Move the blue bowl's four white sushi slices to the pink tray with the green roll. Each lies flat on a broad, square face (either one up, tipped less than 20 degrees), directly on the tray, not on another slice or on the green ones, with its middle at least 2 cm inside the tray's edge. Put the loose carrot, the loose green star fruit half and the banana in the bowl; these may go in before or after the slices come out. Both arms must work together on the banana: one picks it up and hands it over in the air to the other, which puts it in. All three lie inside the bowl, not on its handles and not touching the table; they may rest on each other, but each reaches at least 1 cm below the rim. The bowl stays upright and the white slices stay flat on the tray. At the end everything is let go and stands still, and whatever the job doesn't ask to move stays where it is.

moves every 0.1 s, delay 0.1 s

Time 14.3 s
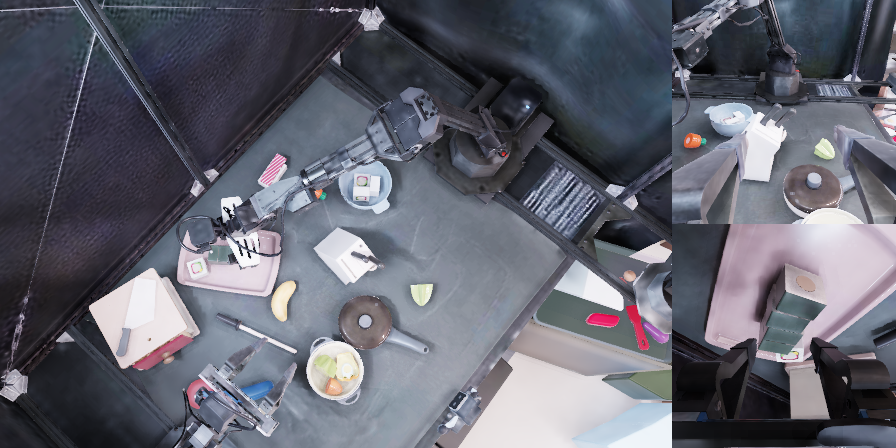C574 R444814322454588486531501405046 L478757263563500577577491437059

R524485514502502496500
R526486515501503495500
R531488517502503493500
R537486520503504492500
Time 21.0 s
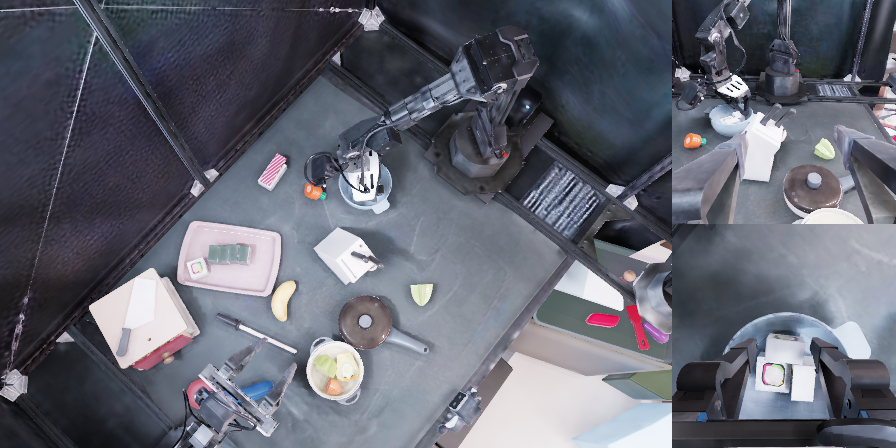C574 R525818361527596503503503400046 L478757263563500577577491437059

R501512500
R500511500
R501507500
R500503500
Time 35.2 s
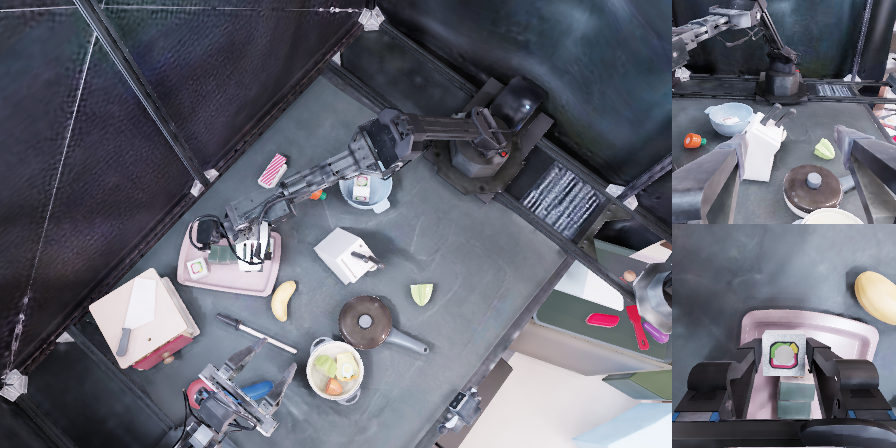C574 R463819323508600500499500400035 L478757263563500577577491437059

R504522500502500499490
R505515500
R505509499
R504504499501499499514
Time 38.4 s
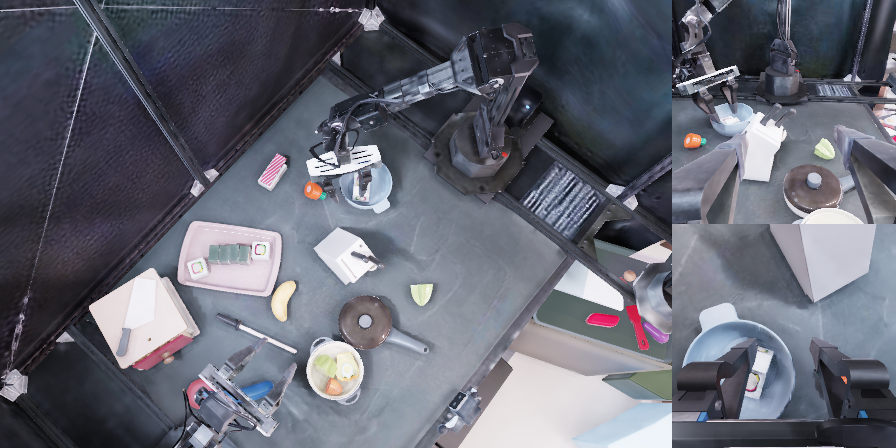C574 R510809350507593463401501483045 L478757263563500577577491437059

R513498511497515499500
R512498511497514499500
R510498511497512499500
R508500509497510499500
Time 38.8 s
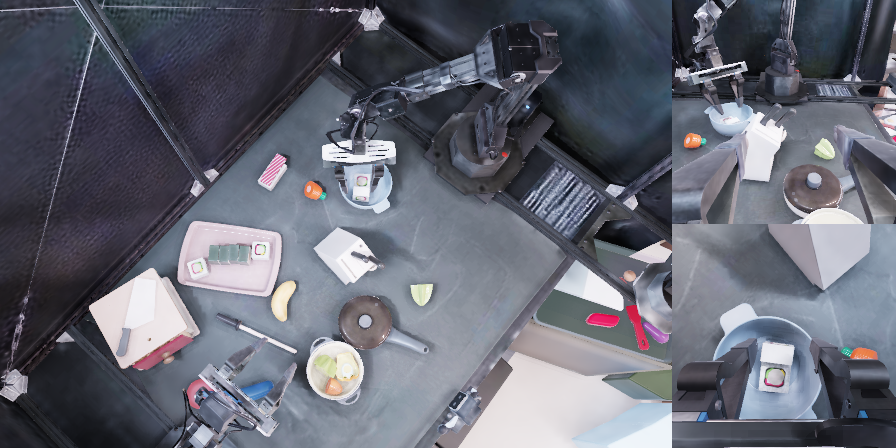C574 R514808353501591460400501498045 L478757263563500577577491437059

R508501507497509499500
R505501505498506499500
R502502504499504499500
R501503502
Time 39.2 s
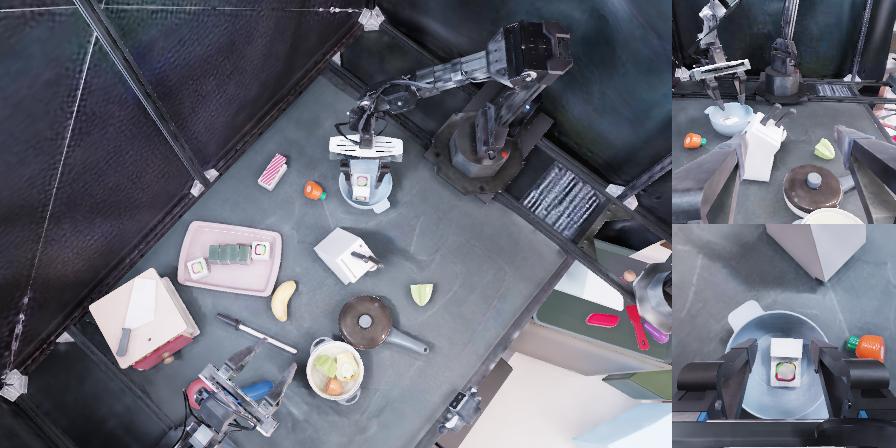C574 R516807354499591458400500504045 L478757263563500577577491437059

R501502502
R500502502
R501502502
R501502502
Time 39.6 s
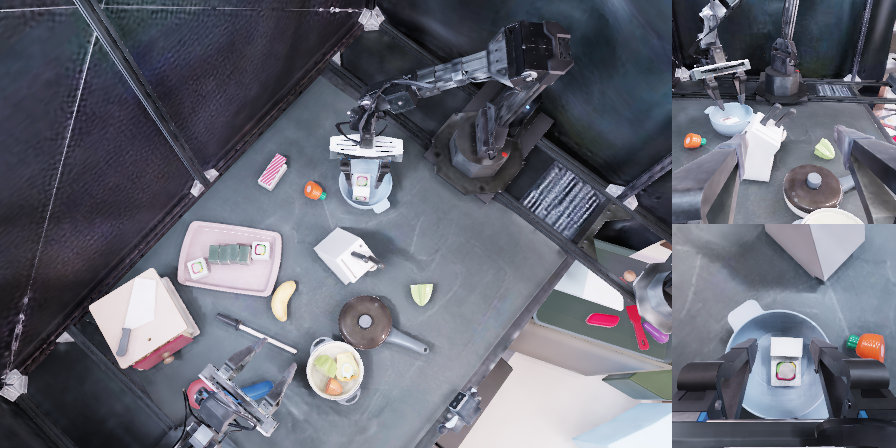C574 R516807355498591458400501506045 L478757263563500577577491437059

hold
R500504500
R501508500
R501510500
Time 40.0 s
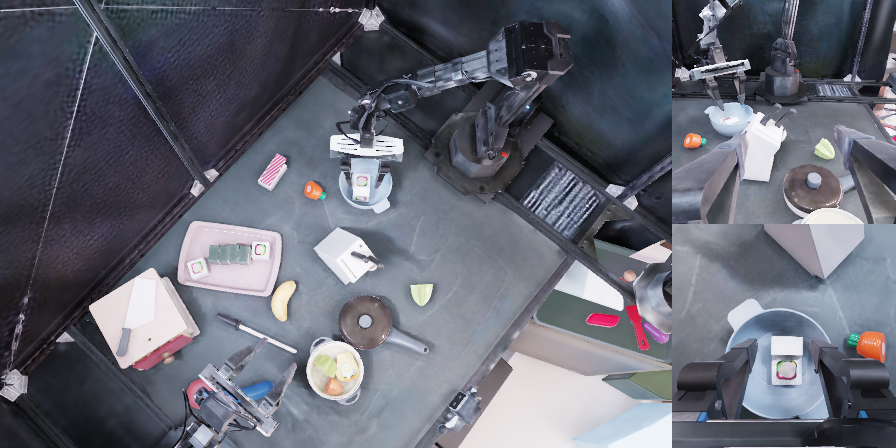C574 R516808355498591458400501507045 L478757263563500577577491437059

R501511500
R500510500
R500507500
R501504500
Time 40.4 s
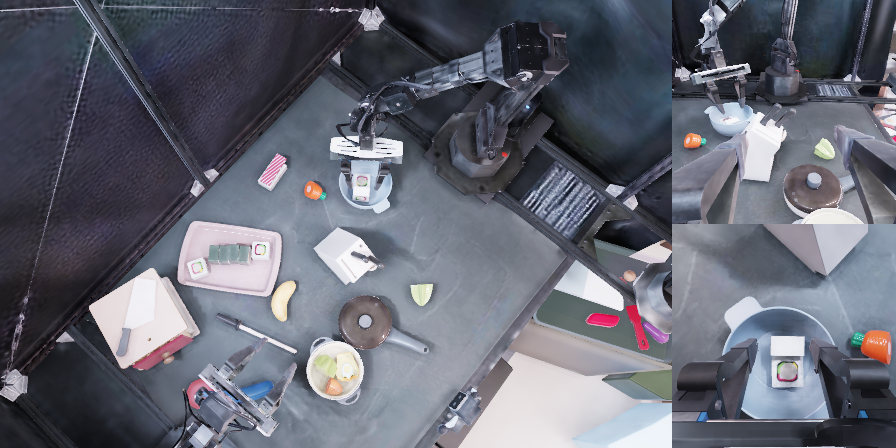C574 R516811355498590457400501507045 L478757263563500577577491437059

R500502500
R500502500
R501502500
R500502500
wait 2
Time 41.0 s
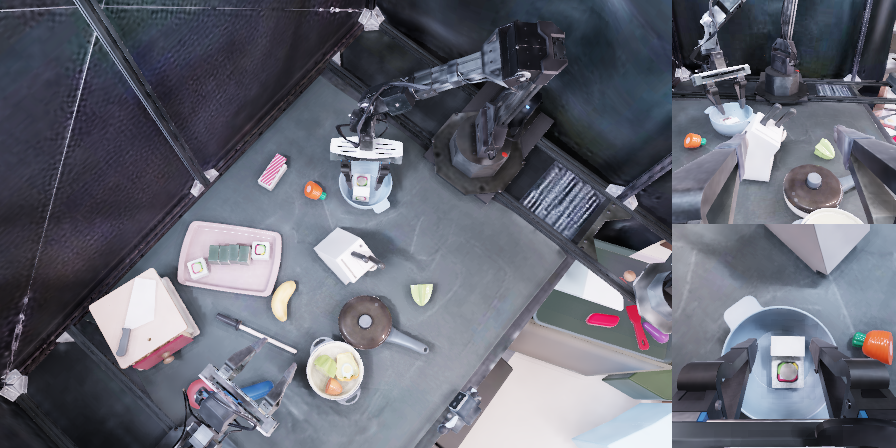C574 R516811355499591457400502507045 L478757263563500577577491437059

hold
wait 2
R499507500
R498515501500501501500
R498518501
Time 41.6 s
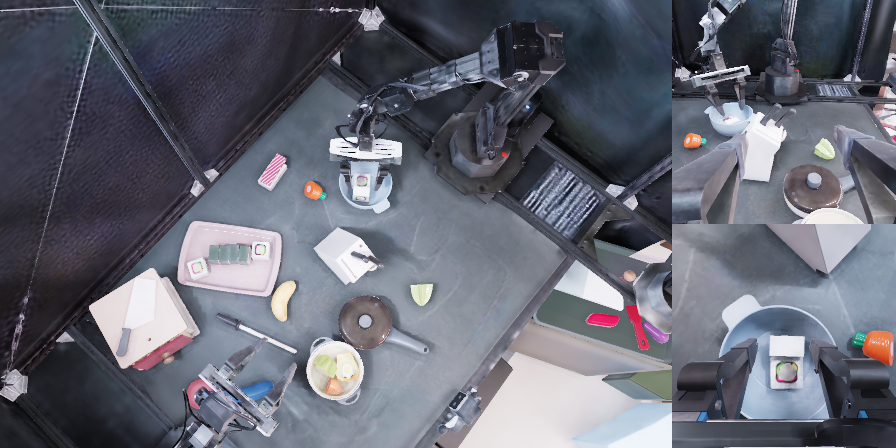C574 R516813355498591458400501506045 L478757263563500577577491437059

R500518501
R501516500
R501514500
R501513500
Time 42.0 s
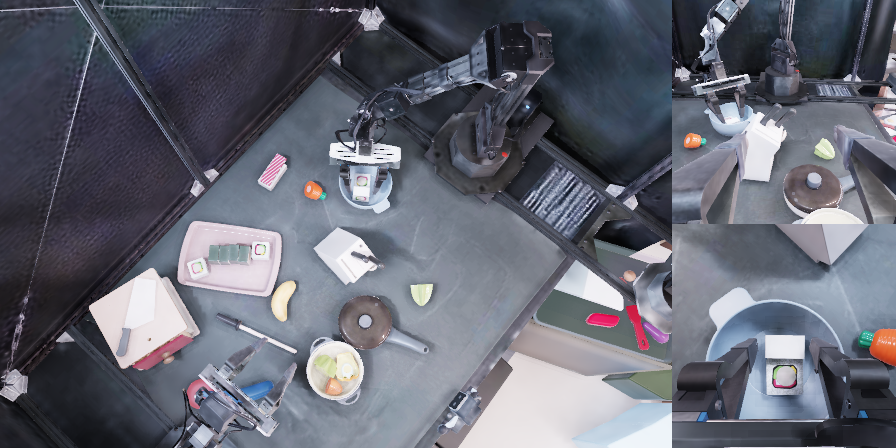C574 R516819355497591458400500507045 L478757263563500577577491437059

R501511500
R500507500
R501503500
R502501500500501500472
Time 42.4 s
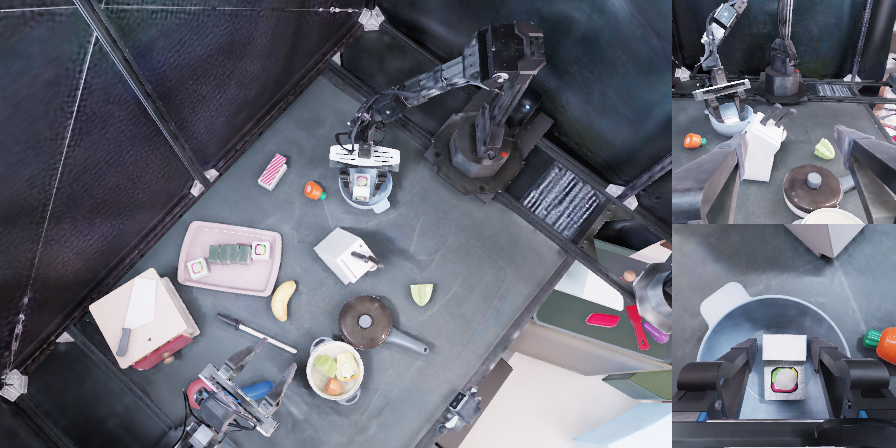C574 R515822355497590458400500507045 L478757263563500577577491437059

R502501500500501500472
R502500500500500500482
R502500500500500500482
R499492500500500501482
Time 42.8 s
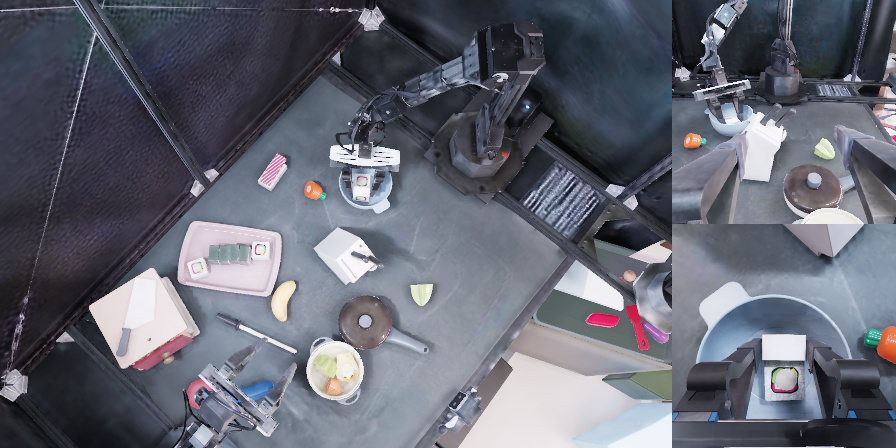C574 R515822355497590457400500508036 L478757263563500577577491437059

R496485500
R494478500500500503490
R491474500500500504490
R490469500500500504490
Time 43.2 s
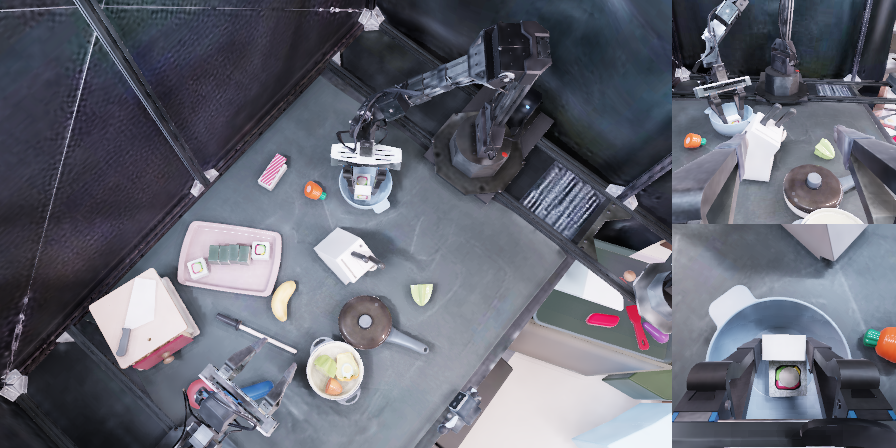C574 R516818355497590458400500508036 L478757263563500577577491437059

R493467500
R498466500500500501490
R501466499500500499490
R499476500
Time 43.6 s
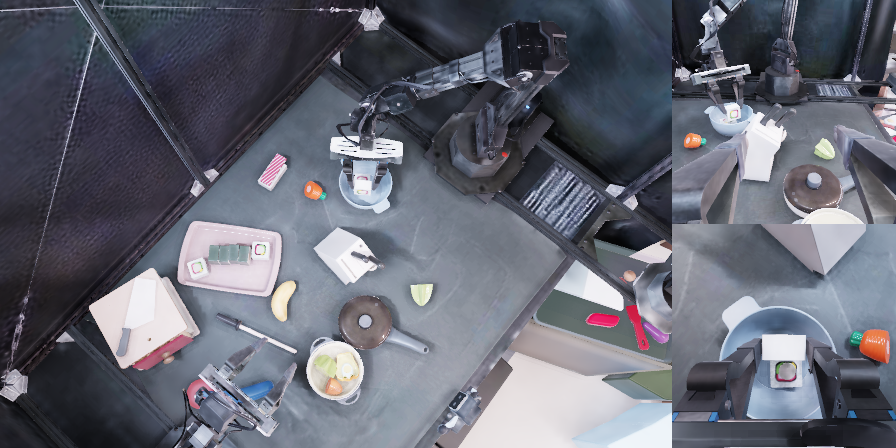C574 R517808355498590457400501508036 L478757263563500577577491437059

R496485500
R494491501
R495493500
R494493500
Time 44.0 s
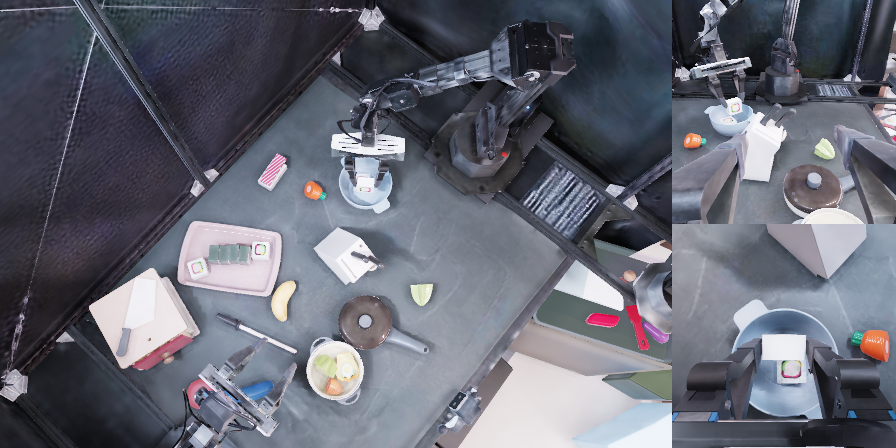C574 R517806355499591458400503508036 L478757263563500577577491437059

R494493500
R495495500
R497497500
hold
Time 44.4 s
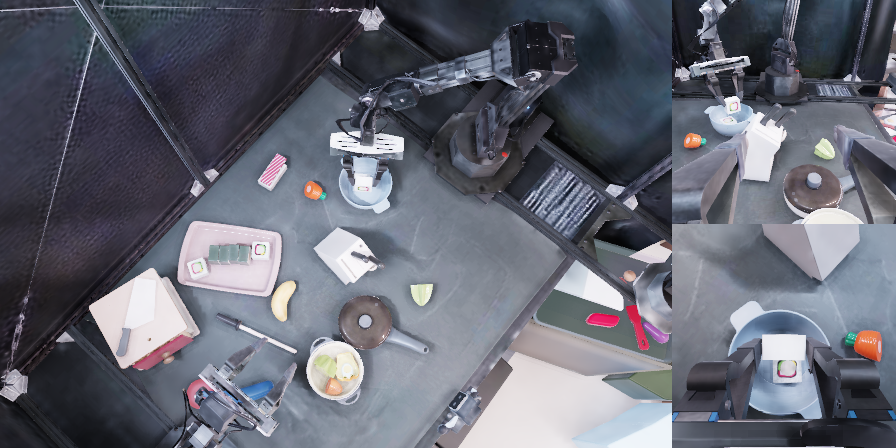C574 R516805355498590458400501508036 L478757263563500577577491437059

hold
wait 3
R496501498503497500490
R492501496506493500490
R484502493510488500490
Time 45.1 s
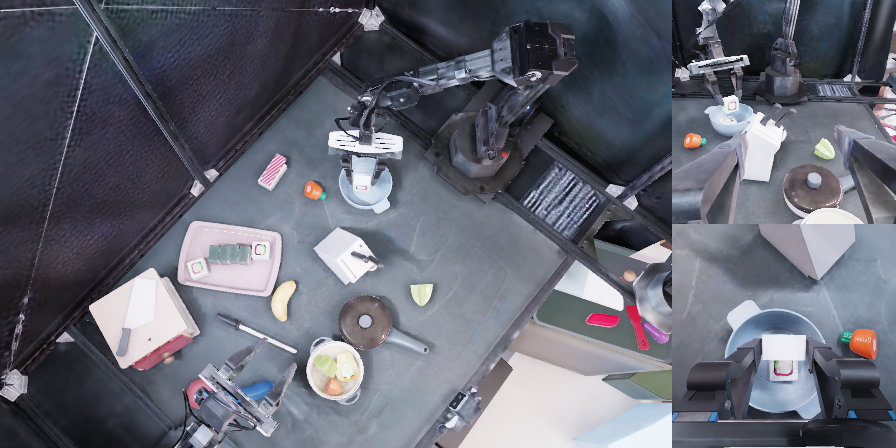C574 R514804355497592460400499506036 L478757263563500577577491437059

R479503491513485499490
R473504490514483499490
R468503490515482500490
R465502488515482502490
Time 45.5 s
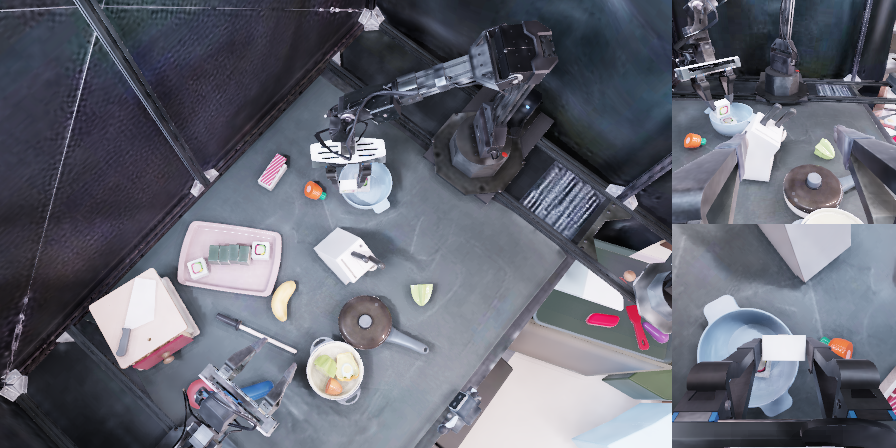C574 R505804352503597475401500487036 L478757263563500577577491437059

R462501487515482503490
R475502491510488502490
R474501491510489502490
R468500491511488503490
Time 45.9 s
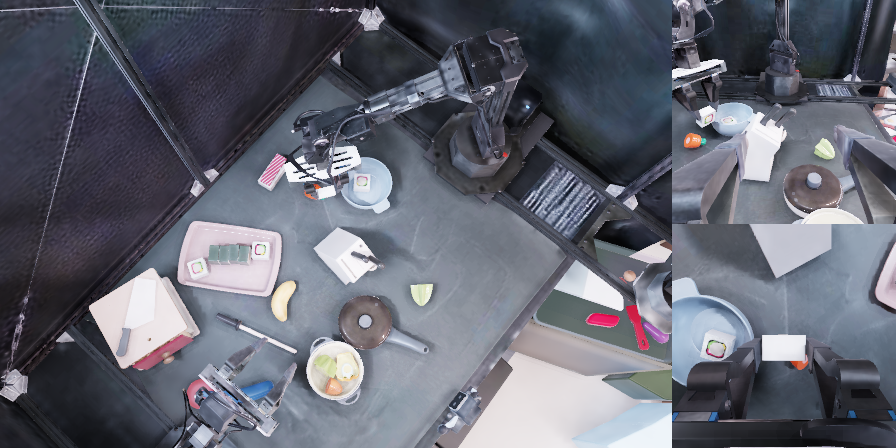C574 R494804350503599490404500471036 L478757263563500577577491437059

R472500491510489503490
R470500490510488503490
R466499490510487504490
R469499489509488504490
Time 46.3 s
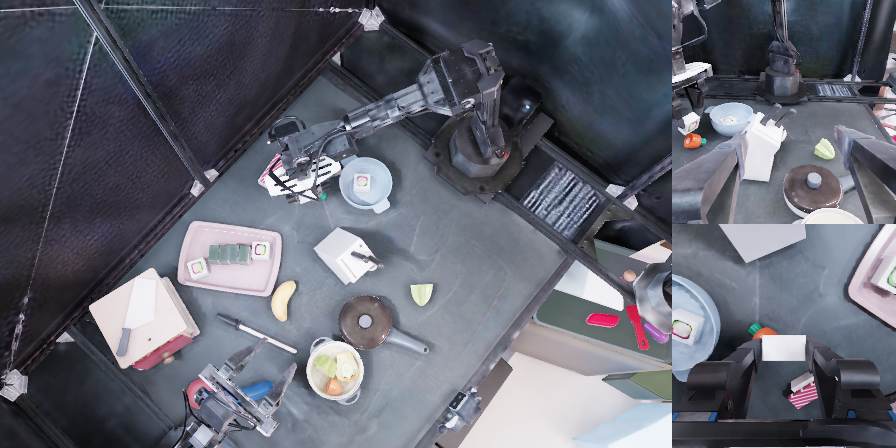C574 R482803347500600502409501459036 L478757263563500577577491437059

R468499488509488505490
R464499489510487505490
R466498489509487505490
R465499488509487506490
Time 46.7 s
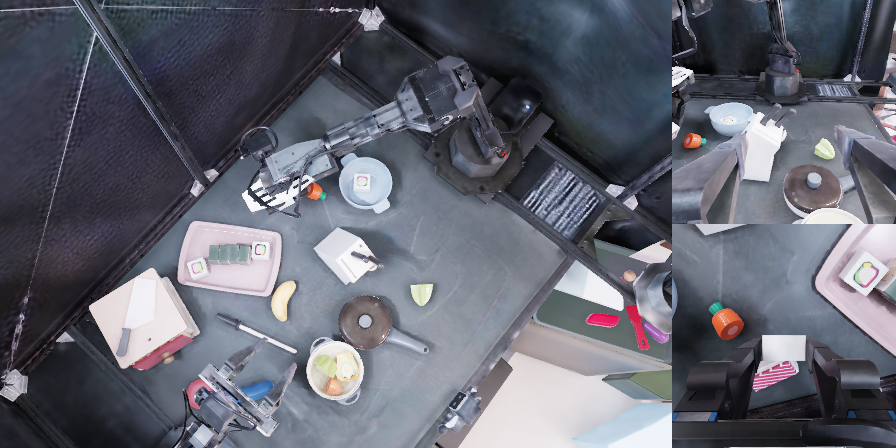C574 R471803344494599512415501447036 L478757263563500577577491437059

R462498487509487507490
R465499488509488507490
R464499487508487507490
R462498486509486508490
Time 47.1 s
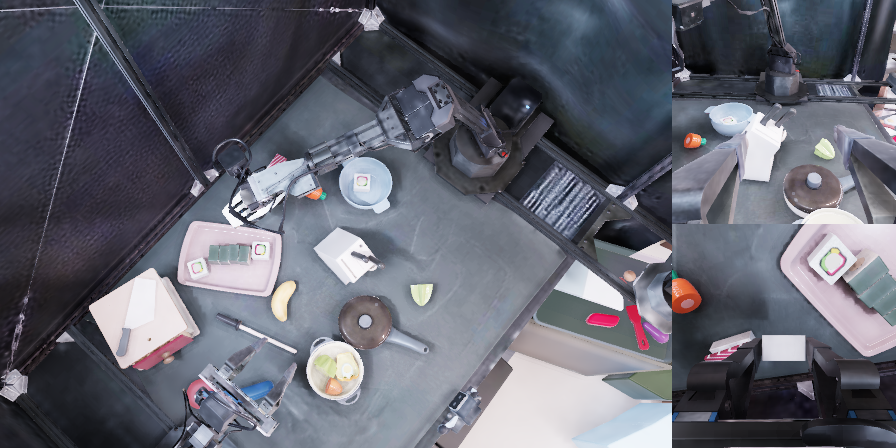C574 R458804340484597520423501436036 L478757263563500577577491437059

R466498488508488508490
R465498488508487509490
R463499485508486510490
R468498486507488509490
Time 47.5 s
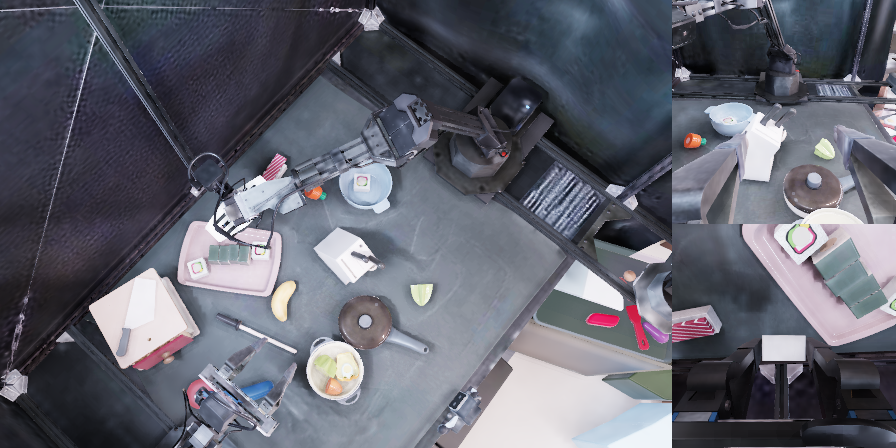C574 R446805337473593526433501425036 L478757263563500577577491437059

R468500486507487510490
R464500484507485512490
R473500487505488509490
R475504488506487510490
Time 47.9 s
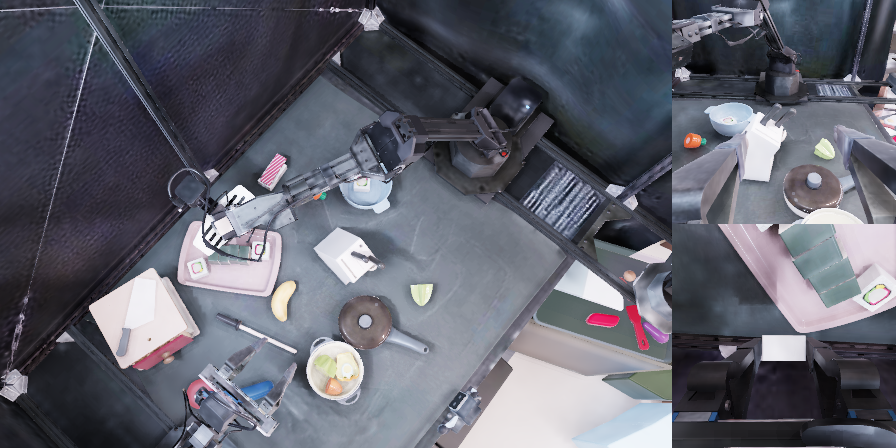C574 R435808333460587527445501417036 L478757263563500577577491437059

R473507488506485513490
R476518489506486511490
R484530491506488506490
R494530493504492503490
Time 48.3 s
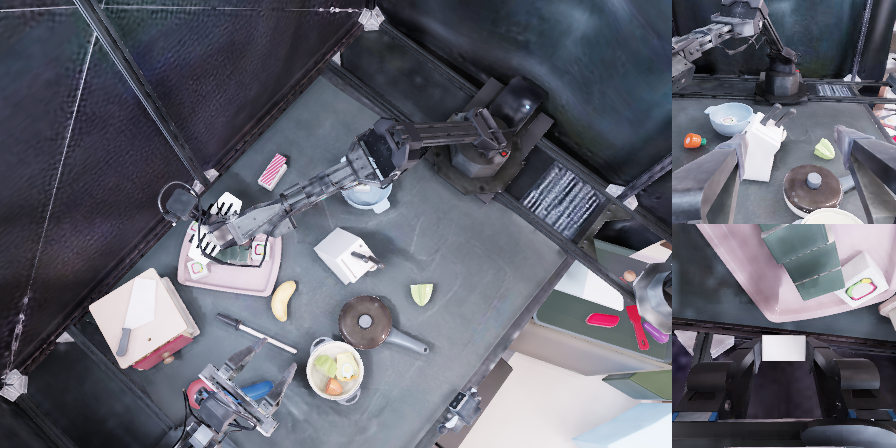C574 R427814331447581526456500410036 L478757263563500577577491437059

R498527495502495502490
R501521497
R502517497
R503509496
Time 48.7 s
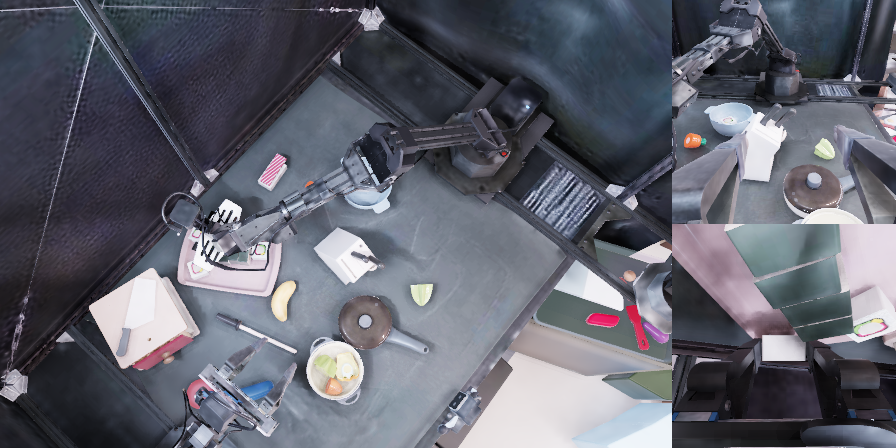C574 R426822331445580525459501409036 L478757263563500577577491437059

R502503497
R502501497501499500514
R503502498501499499511
R502502498501499499508
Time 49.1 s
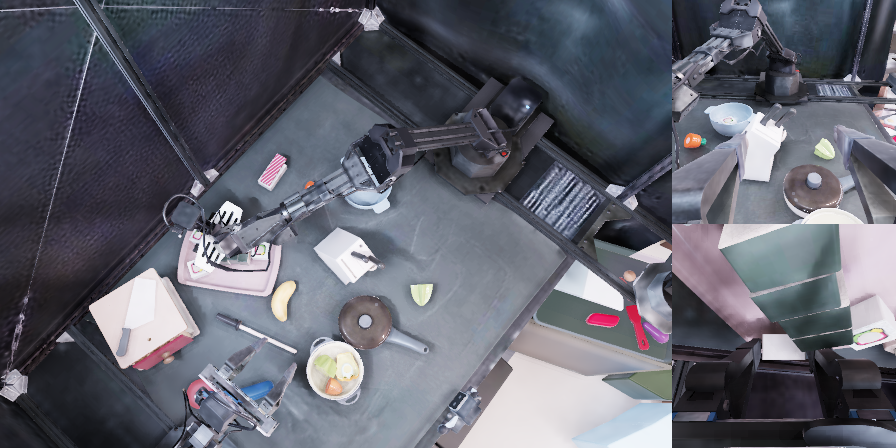C574 R426824331445579525459501409046 L478757263563500577577491437059

R502498497
R501486496500499501500
R499474498
R512466503498505500500
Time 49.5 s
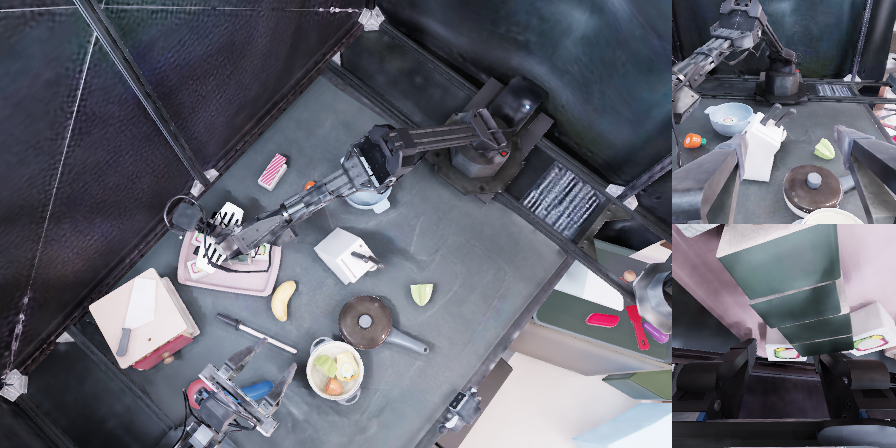C574 R427824331446580526460503408046 L478757263563500577577491437059

R524457509496511499500
R533461513495515498500
R537472515495516496500
R532482513496513496500
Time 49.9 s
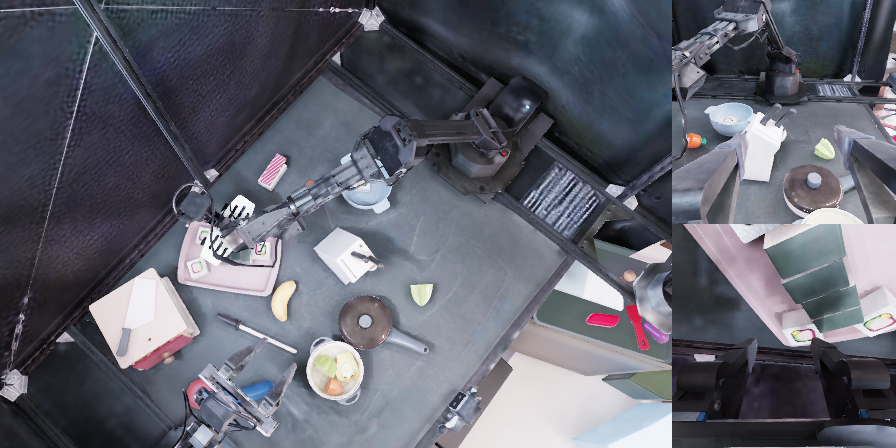C574 R437816334454584531446501416046 L478757263563500577577491437059

R533484512496512496500
R536486512495514496500
R532485511496513497500
R533487512496513497500
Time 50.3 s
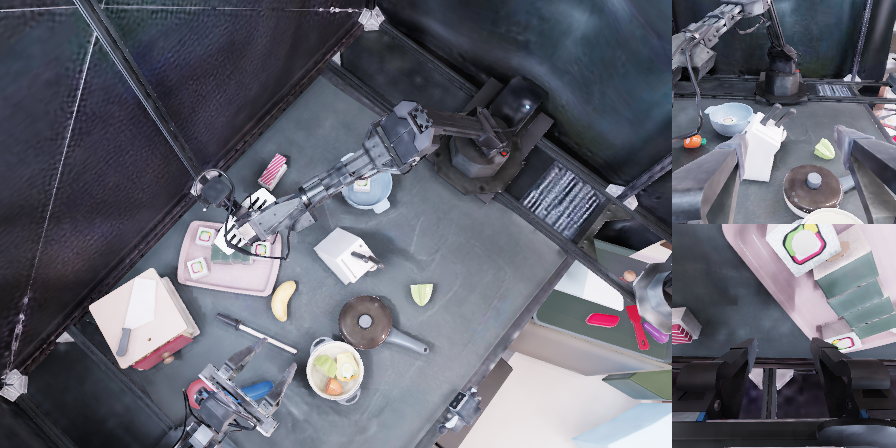C574 R449814339465587534433502426046 L478757263563500577577491437059

R536488513495514497500
R534489512495512497500
R534488513494513497500
R536490515494514497500
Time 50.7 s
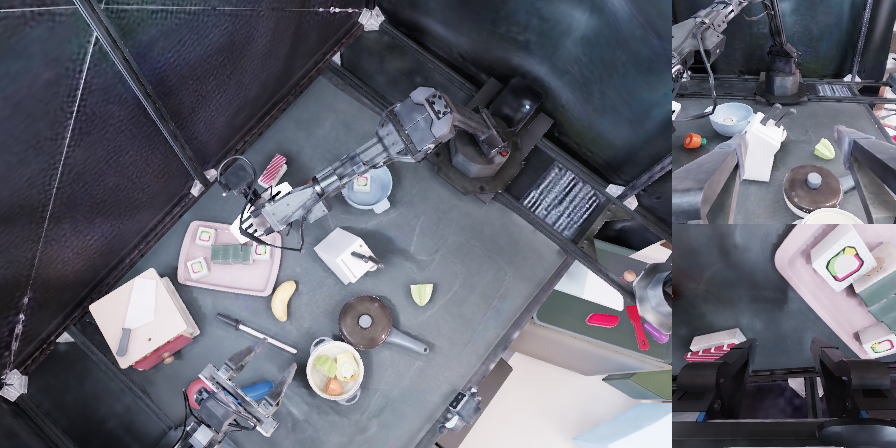C574 R461813342474591534423502437046 L478757263563500577577491437059

R532490515494513498500
R533492516495514497500
R535492517494515497500
R532492516494514498500
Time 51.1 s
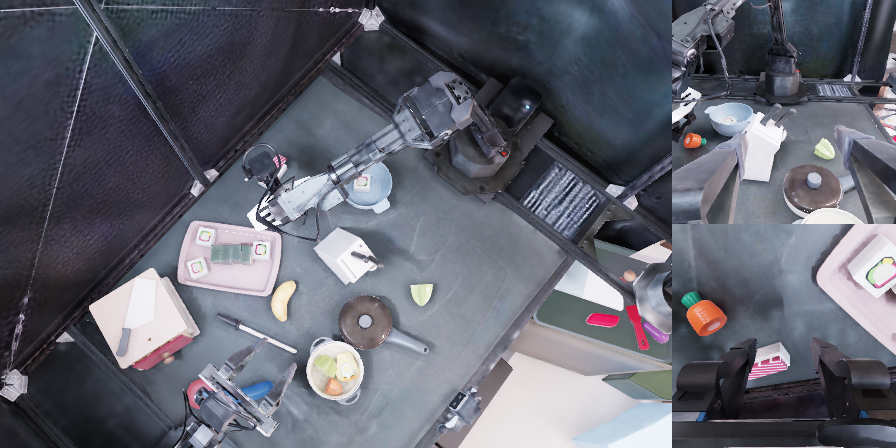C574 R474812346484594531413501450046 L478757263563500577577491437059

R533493517494514498500
R536494517494515497500
R532494515494514498500
R533495516493514498500
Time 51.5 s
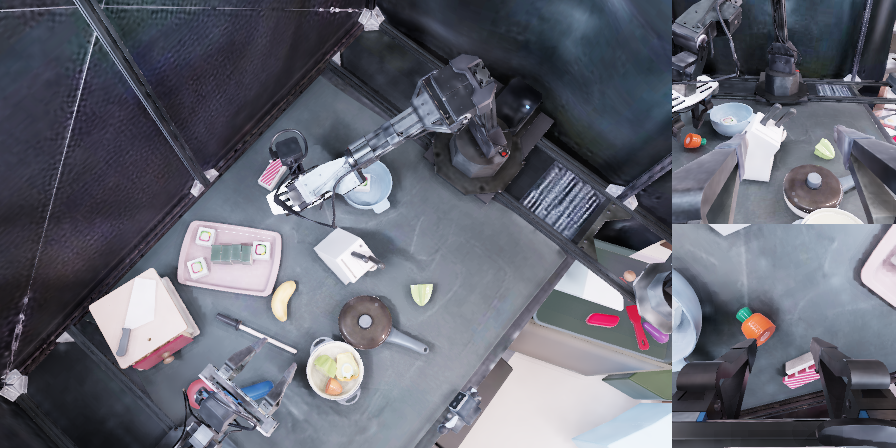C574 R486810350491596527406501465046 L478757263563500577577491437059

R537497517493515498500
R533497515494514498500
R534497515494514498500
R537498515493515498500
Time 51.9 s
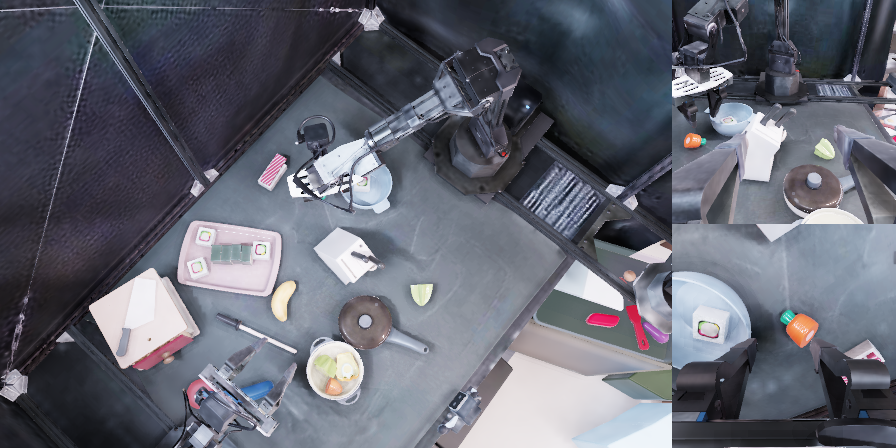C574 R498809355497598520402501480046 L478757263563500577577491437059

R533498514494514499500
R531499514494513499500
R529500512494512499500
R526500512495511499500
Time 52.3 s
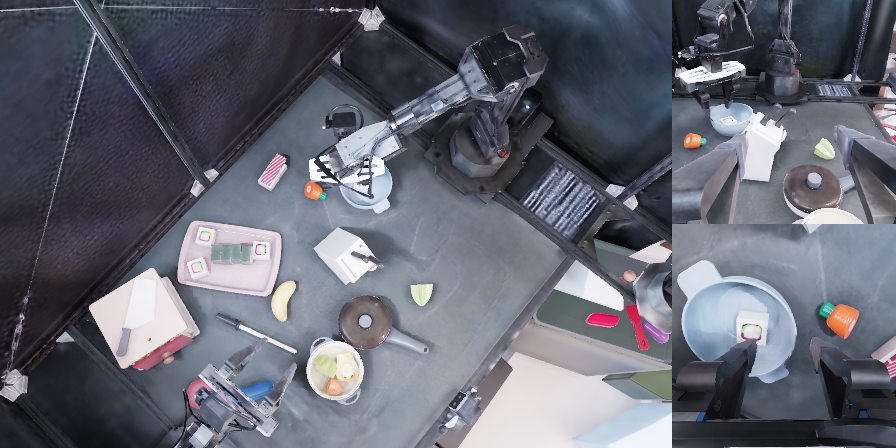C574 R509808358499599513400500495046 L478757263563500577577491437059

R519501509497508499500
R516502507497507498500
R514502507498506498500
R511502507498506499500
